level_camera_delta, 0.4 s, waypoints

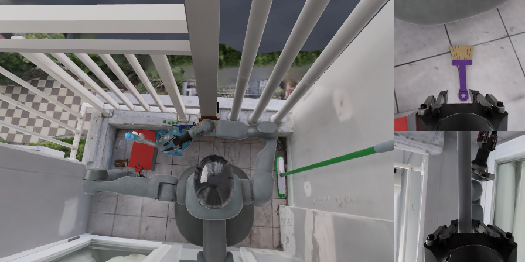R -294 1328 258, -90 10 -42, 43 9 -90, 23. L -461 1685 62, 25 96 -12, -32 -4 -95, 40. Camera 1834, -6 96 27, 100 7 0

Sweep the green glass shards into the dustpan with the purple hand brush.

R500500500500500500477 L503546484500500494499
